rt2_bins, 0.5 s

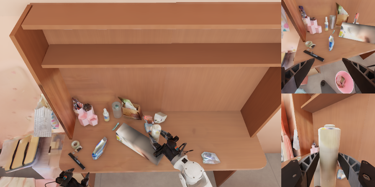R 491 -83 244, 79 61 -1, 61 -79 -1, 44. L 348 293 105, 76 -24 -60, -28 -96 2, 80. Camera -1 -2 1178, 63 -1 -78, -1 -100 1

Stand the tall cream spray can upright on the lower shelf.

0 139 76 198 139 117 122 255 128 128 128 128 128 128 0
